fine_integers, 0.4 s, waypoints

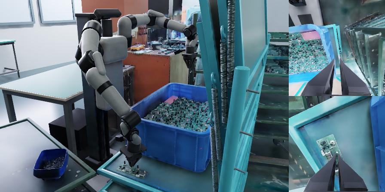R 368 -288 24, -17 5 -98, 25 97 1, 6. L 278 460 313, 1 4 -100, 6 100 4, 14. Camera 916 -975 666, -54 77 -34, 82 57 0
36810,-28827,2388,-3778,-29442,-427,552,27823,46027,31258,908,31260,574,1356

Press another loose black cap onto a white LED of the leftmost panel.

36846,-28744,2108,-3742,-29441,-466,0,27819,46034,31259,898,31261,570,1358
